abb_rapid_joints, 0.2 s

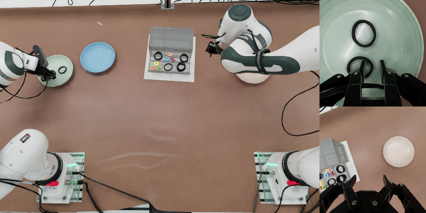R joints 19 8 13 -126 -15 138 68, 492 -245 169, 15 -8 -99, -43 -90 1, 88. L joints 55 25 -33 -137 -5 159 87, 495 648 25, 12 -25 -96, -87 -50 2, 28. Camera -44 20 1046, 32 3 -95, 0 -100 -3
T_ROB_R: MoveAbsJ [18.7,8.1,13.4,-126.0,-14.7,137.7,67.8], vmax, fine, tool0;
T_ROB_R: g_MoveTo 88.4;
T_ROB_L: MoveAbsJ [54.9,24.9,-33.5,-136.9,-5.4,158.6,87.1], vmax, fine, tool0;
T_ROB_L: g_MoveTo 28.3;

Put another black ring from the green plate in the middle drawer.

T_ROB_R: g_MoveTo 88.6;
T_ROB_L: MoveAbsJ [53.2,25.5,-31.9,-136.8,-3.9,160.4,86.4], vmax, fine, tool0;
T_ROB_L: g_MoveTo 28.2;
